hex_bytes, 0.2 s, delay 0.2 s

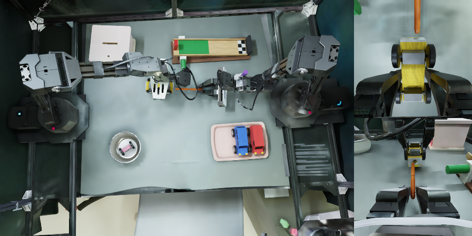R 89 994 296, -94 34 2, 3 0 100, 7. L -70 988 306, 0 100 0, -3 0 -100, 36. Camera 1029, 0 98 18, 100 0 0

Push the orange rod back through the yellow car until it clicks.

7FF800806800800800FFF800800800800800800FFF
